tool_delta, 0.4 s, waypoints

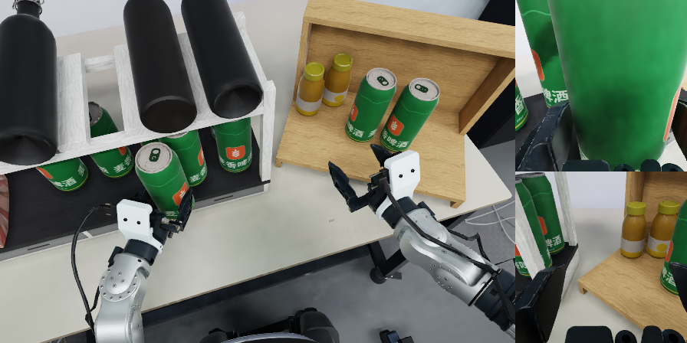R 160 497 313, -43 13 89, 90 3 43, 80. L -151 541 277, 24 7 97, 97 -2 -24, 65. Camera 681, 0 87 50, 100 0 0

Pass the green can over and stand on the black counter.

R494587484464507502499 L520454504532506501487
